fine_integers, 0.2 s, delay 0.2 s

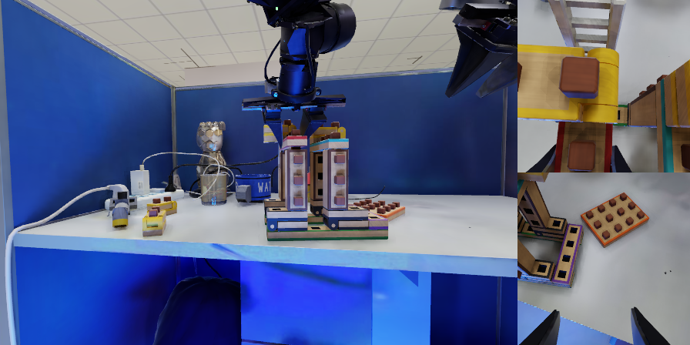R 250 -289 213, 76 13 -64, 18 -98 1, 45. L 389 -79 161, 62 1 -78, 7 -100 4, 32. Camera -54 -23 124, 100 1 -4, 1 -100 -1
25041,-28911,21266,-27751,-2562,-12969,4482,38857,-7873,16120,29514,1271,10300,3176

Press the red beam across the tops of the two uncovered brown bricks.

25237,-28711,21364,-27584,-2690,-12981,4508,38102,-7606,13660,30219,791,9475,1730
